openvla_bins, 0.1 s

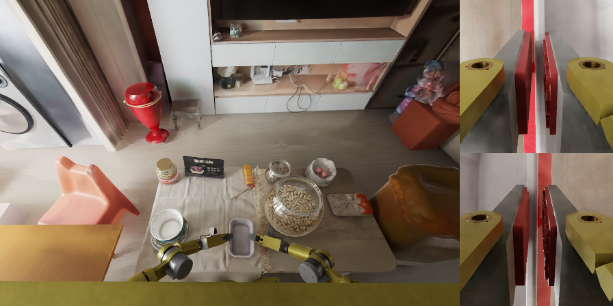R 109 394 930, -57 13 81, 77 45 46, 7. L -2 391 931, 59 17 79, 78 -39 -50, 6. Base. Camera 1022, 0 -66 -75

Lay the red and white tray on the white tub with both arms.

118 118 124 129 125 124 0 118 119 122 128 125 124 0 128 128 128
